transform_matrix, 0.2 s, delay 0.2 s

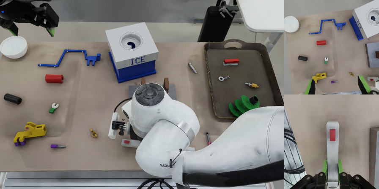R 266 -36 36, -1 -1 -100, 99 -10 -1, 21. L 444 261 398, 26 0 -96, 0 -100 0, 85. Camera -13 -7 858, 51 -2 -86, -1 -100 2
right matrix: 0.105 0.994 -0.013 0.266 0.994 -0.105 -0.010 -0.036 -0.011 -0.012 -1.000 0.036; gripper: 0.021
left matrix: 0.964 -0.003 0.265 0.444 -0.003 -1.000 -0.002 0.261 0.265 0.002 -0.964 0.398; gripper: 0.085

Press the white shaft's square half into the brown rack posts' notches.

right matrix: 0.104 0.994 -0.017 0.266 0.994 -0.105 -0.015 -0.035 -0.017 -0.015 -1.000 0.065; gripper: 0.000
left matrix: 0.965 -0.003 0.263 0.444 -0.002 -1.000 -0.002 0.261 0.263 0.001 -0.965 0.397
